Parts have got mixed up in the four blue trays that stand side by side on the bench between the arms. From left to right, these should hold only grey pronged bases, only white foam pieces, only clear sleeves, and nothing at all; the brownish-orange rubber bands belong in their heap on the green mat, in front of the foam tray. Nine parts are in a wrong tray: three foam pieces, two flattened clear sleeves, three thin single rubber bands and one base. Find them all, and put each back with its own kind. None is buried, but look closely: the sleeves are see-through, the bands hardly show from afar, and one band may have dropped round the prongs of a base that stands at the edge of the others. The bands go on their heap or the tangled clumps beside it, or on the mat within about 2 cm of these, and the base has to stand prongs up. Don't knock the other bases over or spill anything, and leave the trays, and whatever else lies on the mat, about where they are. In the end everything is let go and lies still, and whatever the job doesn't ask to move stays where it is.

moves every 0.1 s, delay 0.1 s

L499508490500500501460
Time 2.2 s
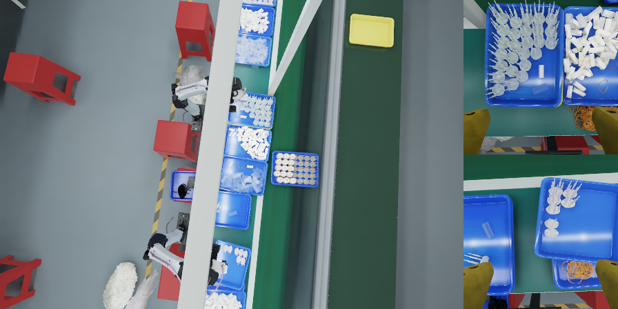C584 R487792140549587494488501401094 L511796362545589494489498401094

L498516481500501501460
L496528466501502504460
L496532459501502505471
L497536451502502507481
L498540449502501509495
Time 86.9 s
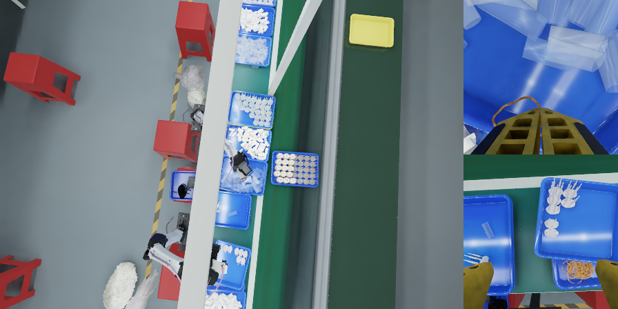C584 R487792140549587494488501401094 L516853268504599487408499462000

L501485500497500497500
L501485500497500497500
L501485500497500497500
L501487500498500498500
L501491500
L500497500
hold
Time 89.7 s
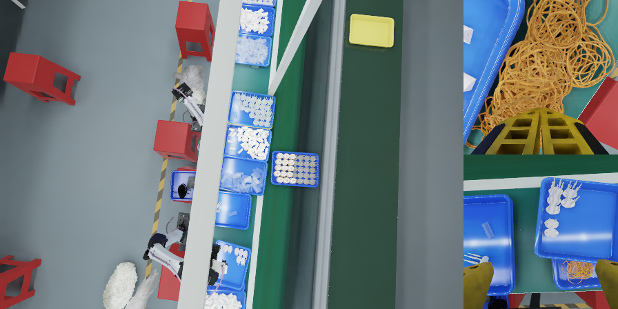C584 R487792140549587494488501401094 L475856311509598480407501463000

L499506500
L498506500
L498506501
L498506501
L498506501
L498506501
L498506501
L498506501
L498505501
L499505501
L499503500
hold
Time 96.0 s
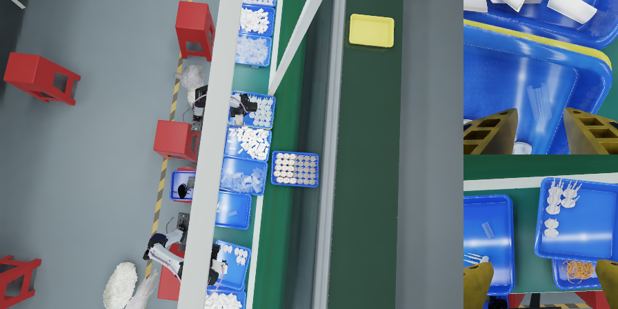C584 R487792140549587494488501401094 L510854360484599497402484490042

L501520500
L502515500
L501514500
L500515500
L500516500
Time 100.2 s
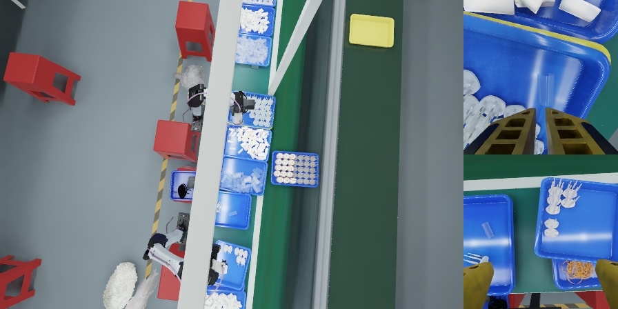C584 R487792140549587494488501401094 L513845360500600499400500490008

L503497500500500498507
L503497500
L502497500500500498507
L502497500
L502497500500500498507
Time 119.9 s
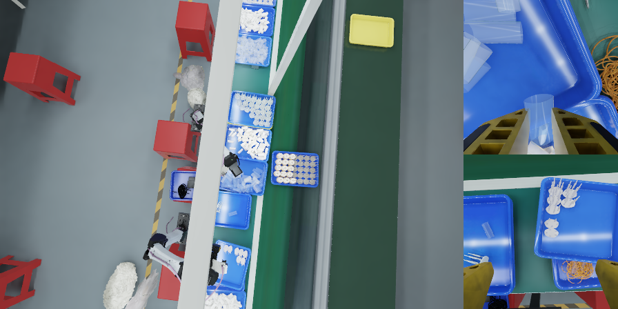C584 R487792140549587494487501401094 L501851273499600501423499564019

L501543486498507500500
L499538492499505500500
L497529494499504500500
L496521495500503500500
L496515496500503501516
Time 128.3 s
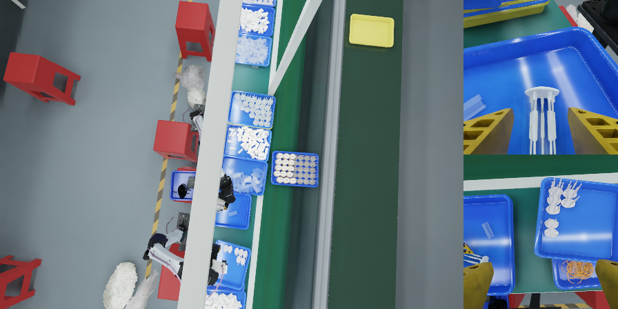C584 R487792140549587494487501401094 L482851198468556424407498538050

L497519493
L498513492497501499500
L499512493497500498500
L500515495
L500513498
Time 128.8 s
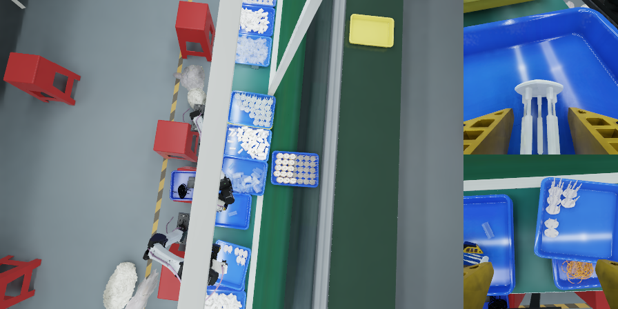C584 R487792140549587494487501401094 L481859196467556424408498539050

L501514500
L501514502
L501513502
L500513502502500500495
L500513502502500501495
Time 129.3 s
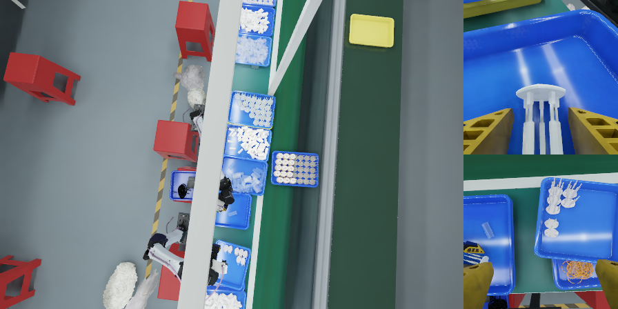C584 R487792140549587494487501401094 L481859195467555423408500539049

L500512502502500500494
L500510502502500500494
L501509502502500500494
L501509502502500500494
L501509502502500500494
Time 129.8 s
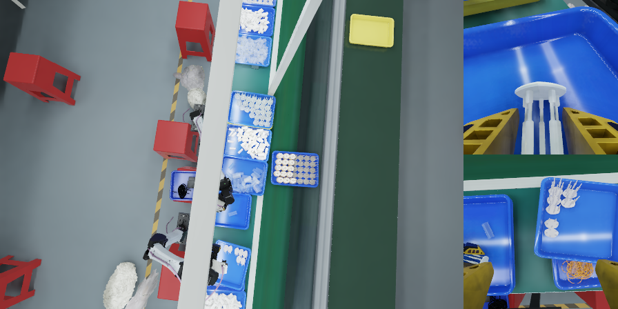C584 R487792140549587494487501401094 L481860195467555423408500539039

L500509502502500500494
L500509502502500500494
L500509503502500500494
L501509503502500500494
L501509503502500501494
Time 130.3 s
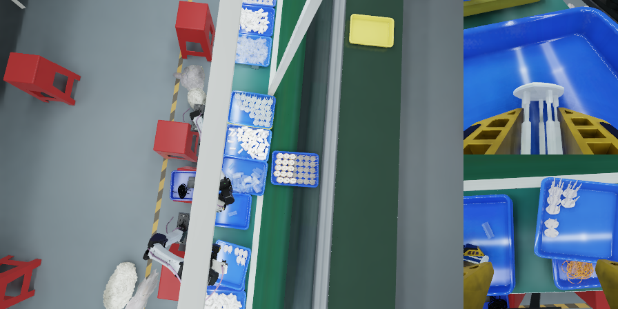C584 R487792140549587494487501401094 L481860195467555423408500539030

L500509503502500501495
L500509503502500500507
L500501505
L499493507
L498480511
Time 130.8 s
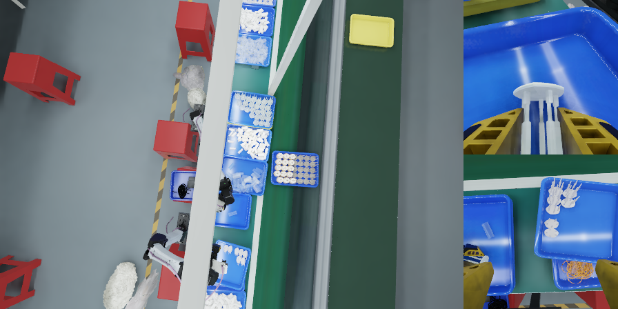C584 R487792140549587494487501401094 L481860195467555423408500539030

L497466514
L497453517
L498439516
L499436515
L499439515
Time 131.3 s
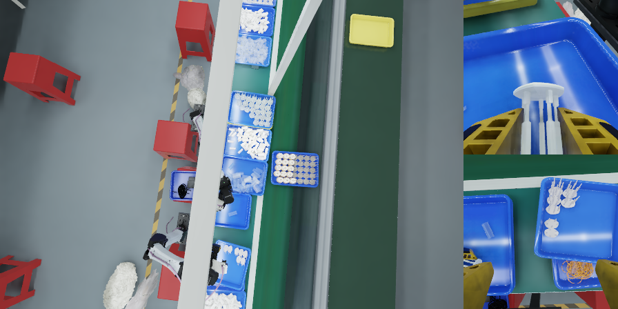C584 R487792140549587494487501401094 L479852198466557425408497539030

L500457512
L500474510
L501483508
L501484506
L502483505
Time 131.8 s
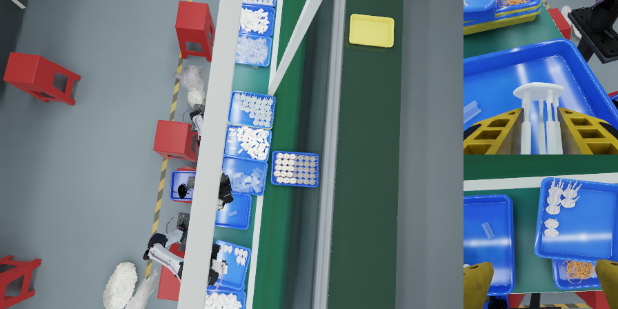C584 R487792140549587494487501401094 L478843200466557425408497539030

L502482505
L502482505
L502482504
L502482504
L502482504
L502481504
L502482504
L501482504
L501482503
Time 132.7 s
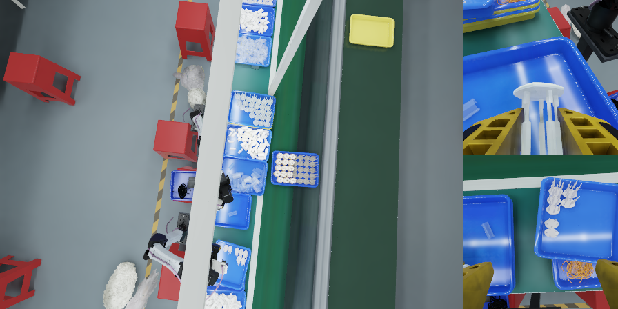C584 R487792140549587494487501401094 L478844201466557425408496539030

L501481503
L501482503
L501481503
L501482503
L500482503
L501481503497500499500
L501481503
L501482503
L500482503
L500483503
L501482502
L501482502497500499500
L501482502497500499500
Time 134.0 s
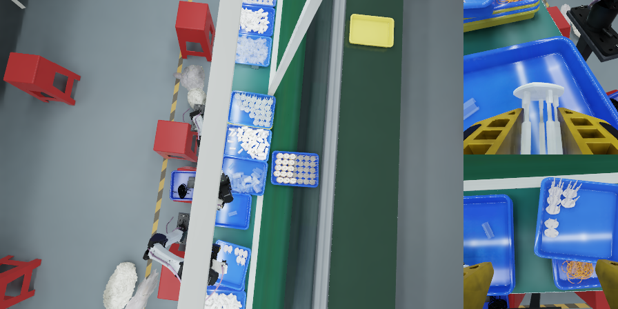C584 R487792140549587494487501401094 L478844201466558426408496539030

L504482515498500498500
L507482529499500498500
L512481549503500496500
L520477560503501493500
L525477571507501490500
L523483580511502490500
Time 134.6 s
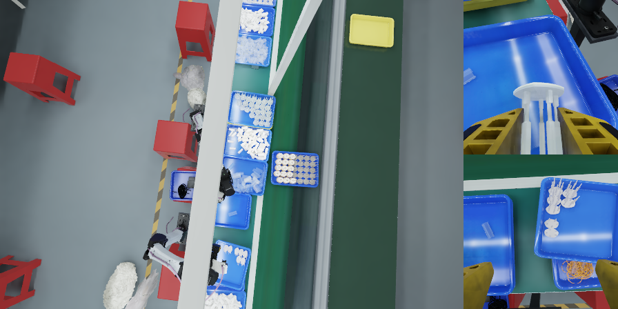C584 R487792140549587494487501401094 L480843216467563430408494539030

L521491586516503489500
L519499591520503488500
L518504594524503488500
L517506598526503488500
L516505599528503488500
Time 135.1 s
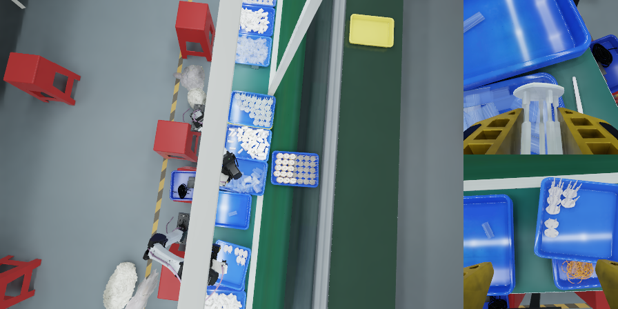C584 R487792140549587494487501401094 L490838247474578443408499539030

L515505601529503487500
L514505602530504487500
L514504603531504488500
L514504604532504488500
L514503604532504488500
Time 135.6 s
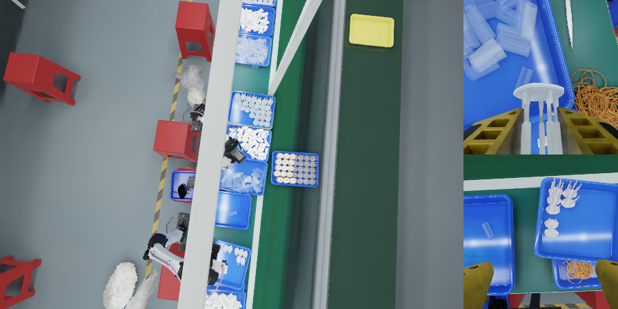C584 R487792140549587494487501401094 L498839280487594469408501540030

L513503605532504488500
L513501605531504489500
L514500604531504489500
L514499603530504490500
L513500601529505490500
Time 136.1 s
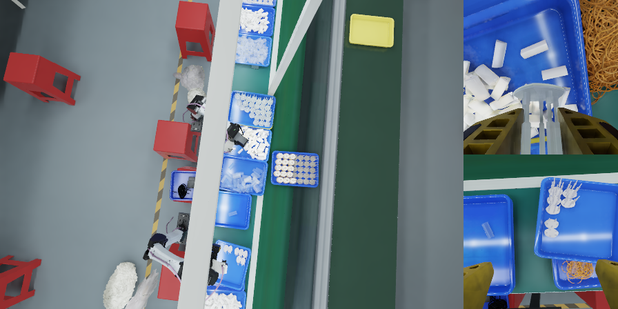C584 R487792140549587494487501401094 L506840316503600500408502540030

L513501600528505491500
L514504593525505492500
L515507585523505492500
L512515570520506494500
L510520557517506495500
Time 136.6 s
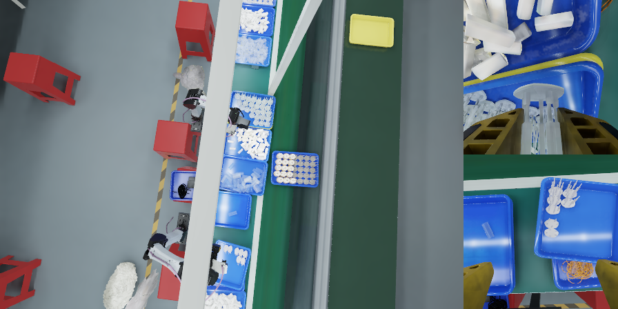C584 R487792140549587494487501401094 L512843350513596526409501540030

L507523538513505496500
L506523524509504496500
L504518513507503497500
L501516509505502499500
L499514509505501500500
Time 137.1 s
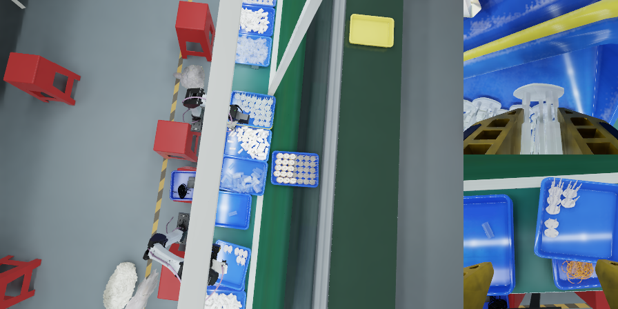C584 R487792140549587494487501401094 L515851360519592534411502545030

L495515509505500502500
L493514510505500503500
L493512510505499503500
L492509510505499503500
L491507510505499504500
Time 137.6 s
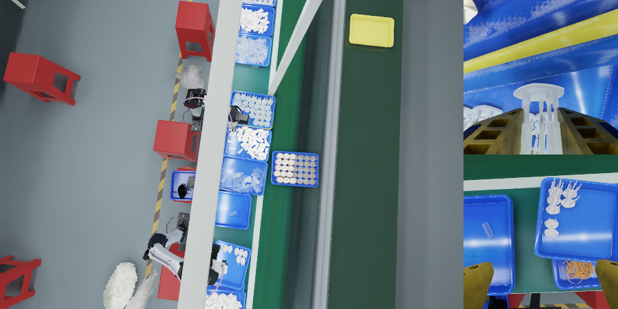C584 R487792140549587494487501401094 L516855360521592534411504546030

L490506510505499504500
L490506510505499504500
L490506510505499504500
L489506510505499504500
L489506510505499505500
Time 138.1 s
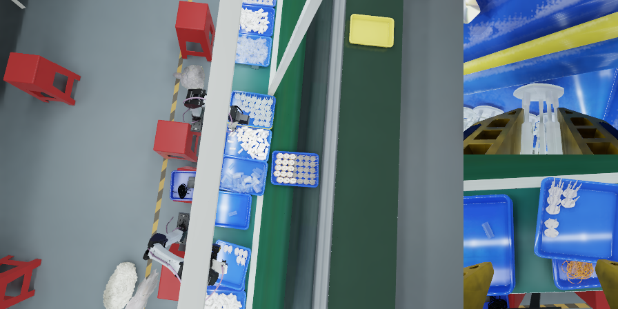C584 R487792140549587494487501401094 L517855360522592534411504546030

L489506510505499505500
L489505510505499505500
L489505510505499505500
L489505510505499505500
L489505510505499504500
L489504510505499504500
L489505510505499505500
L489504510505499505500
L489504510505499505500
L490504510505499504500
L490504510505499504500
L490504510505499504500
L489504510505499505500
L489504510505499505500
L489504510505499504500
L490504510505499504500
L490504510505499504500
L489504510505499505500
L490506512505499505500
L490507513505499504500
L490507514505499504500
L490508514505499504500
L490507513505499505521
L491506512505499504521
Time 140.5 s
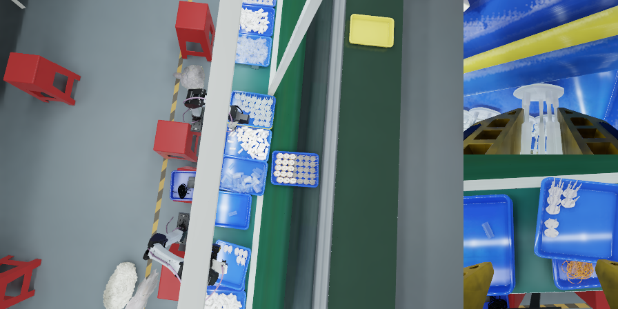C584 R487792140549587494487501401094 L517856361522592534411504546034

L490506511505499505513
L490505511504499505500
L489505511505499505500
L489505510504499505500
L489494509504500505500
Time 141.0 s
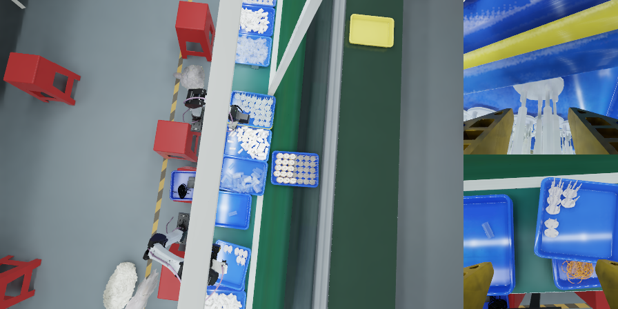C584 R487792140549587494487501401094 L517856361522591534411504545050

L489482510504500505500
L491462509504499504500
L492444509504499503500
L490439509500490504510
L483445510496481508510
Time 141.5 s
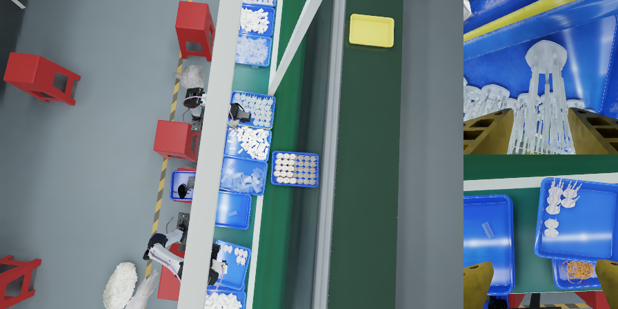C584 R487792140549587494487501401094 L519845361523591534411505546053

L477459510490470511506
L472472509486463514500
L470482506482460513500
L470484502480459510500
L472482499479458506500
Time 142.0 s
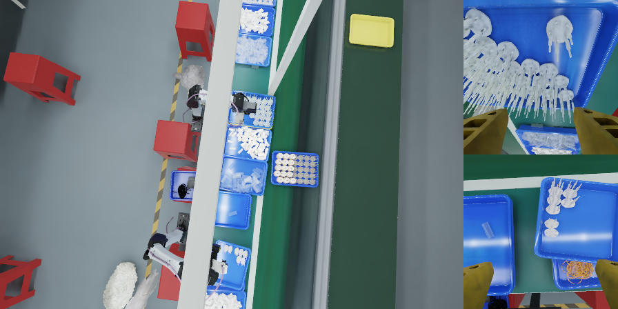C584 R487792140549587494487501401094 L520827363512596524401510511060

L476481497478458503500
L479481496477458501500
L480481496477458500500
L482478495477458497500
L484474494478458494500
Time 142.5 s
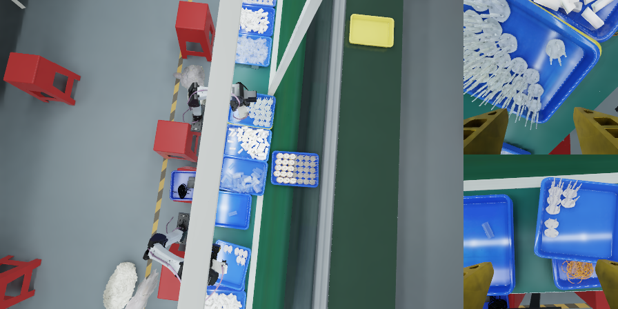C584 R487792140549587494487501401094 L516820364508600501409508459060

L485470493479458492500
L487470494480458491500
L488470494482457491500
L489471496483456491500
L491471497485455490500
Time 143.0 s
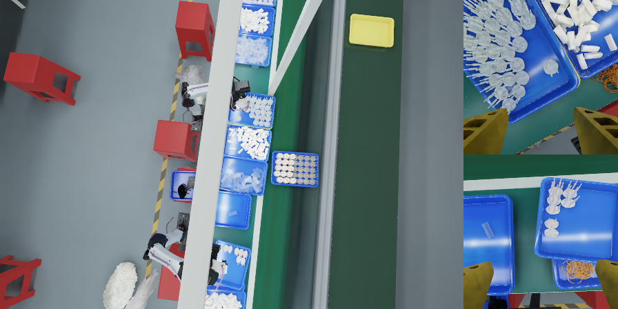C584 R487792140549587494487501401094 L513809363525596486441504420060

L492470499487454489500
L493472500491462491500
L494474502494470494500
L496484504497481497500
L497491505499488499500
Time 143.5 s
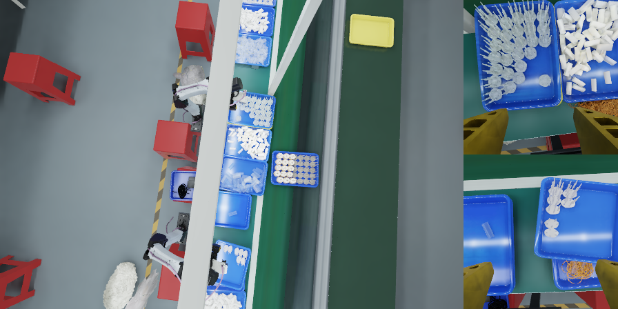C584 R487792140549587494487501401094 L511797361544589489481497402060

L495498505501493501500
L495499505502495501500
L495499505502496501500
L495499504502497501500
L495499504502497501500
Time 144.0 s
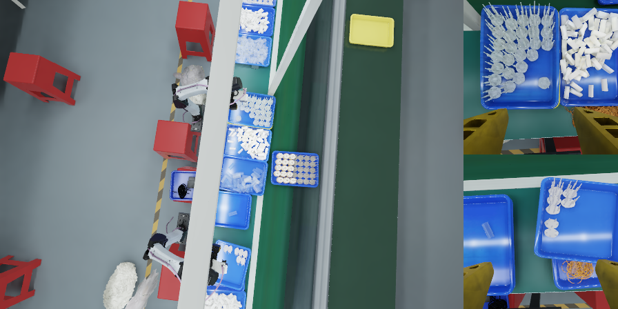C584 R487792140549587494487501401094 L512796361545589490487496401060

L495499504502497501500
L495499504503498500500
L495499504503498500500
L496499504503498500500
L495499504503498500500
L495499504502498500500
L495499504502498500500
L496499504502498500500
L495499504502498500500
L496499504502498500500
L495499504502498500500
L495499504502498500500
L495499504502498500500
L496499504502498500500
L495499504502498500500
L496499503502498501500
L496500503502498501500
L496500503
L496499503
L496500503
R504509509500499501460 L496500503
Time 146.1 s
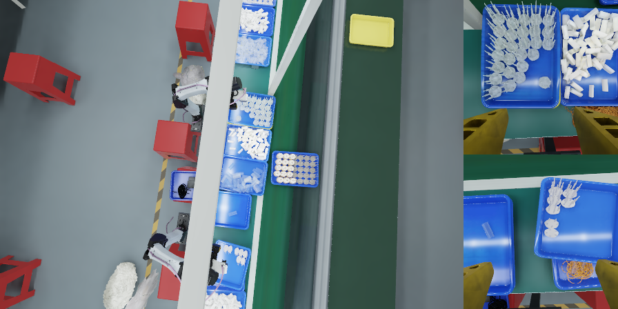C584 R487792140549587494487501401094 L511796362545589491488496401060

R508518518500498502460 L497499503
R515533532501495506466 L497499503
R519539538500494508487 L497499503
R524545544500491511493 L497499503
R528552546499489515500 L497499503
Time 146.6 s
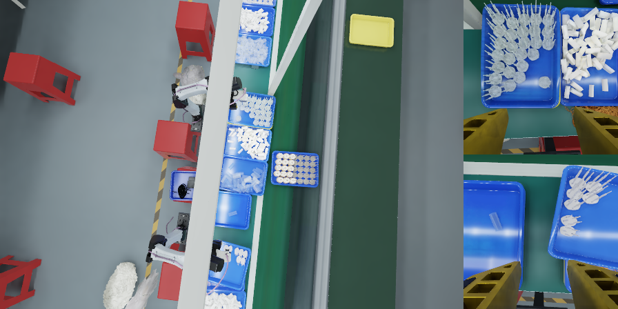C584 R490802152541591500498501400042 L511796362545589491488496401060

R530557548498488518500 L497499502
R528559548497487519500 L498499502
R525558547497487518500
R524555545496487517500
R522548540496489513500
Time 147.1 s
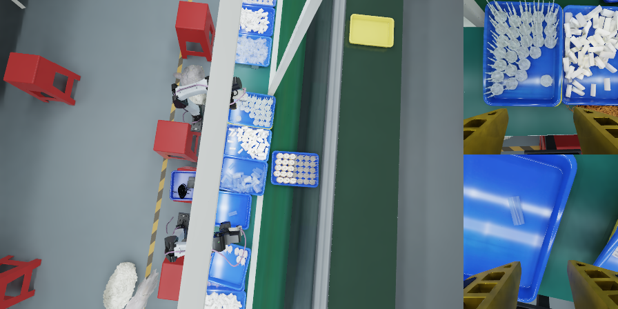C584 R500827173514599505519502402042 L511796362544589493489497401060

R521544535496490510500
R514539525497492507500
R511535518497494506500
R507528510498497503500
R504523505498498502500
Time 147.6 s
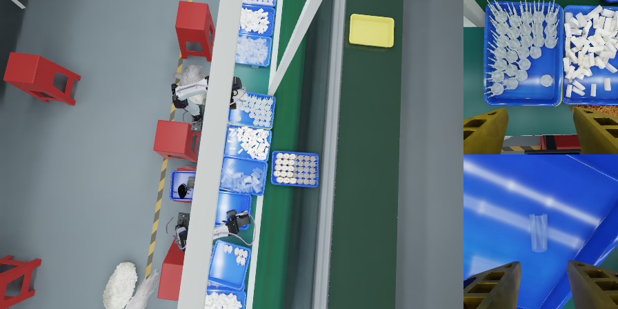C584 R507844186501600502531502405042 L510796363544589493489497401060

R502514502
R498511500
R496509500498499503500
R494509499498499504500
R493509499498499504500
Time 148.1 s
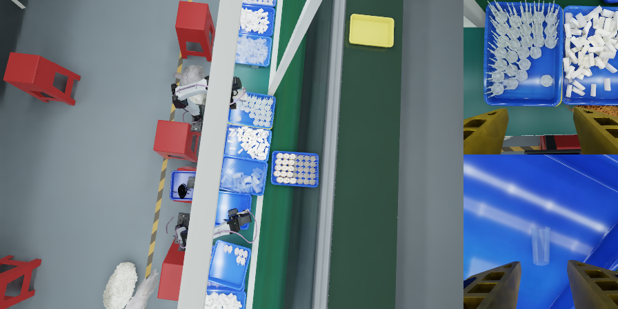C584 R510847187503600503531502405042 L510796363545589493489497401060

R493509499498499504500
R493509499498499504500
R493509499498499504500
R493509499497499504500
R493508499497499504500
R493508499498499504500
R493508499498499504500
R493508499498499504500
R493508499498499504500
R492508499498499504500
R492508499498499504500
R494507499498499504500
